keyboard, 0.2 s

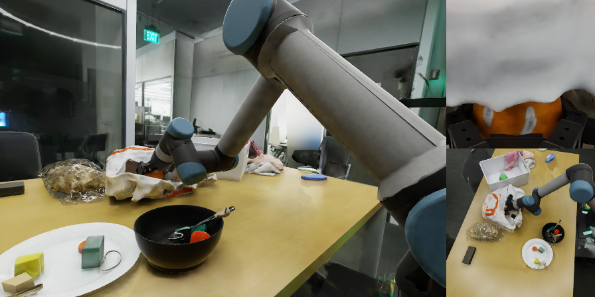R -257 232 810, -47 69 55, 76 0 65, 70. Camera 271, 1 13 99, 100 -7 0

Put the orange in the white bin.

> d7 r3 s8 k1 x39
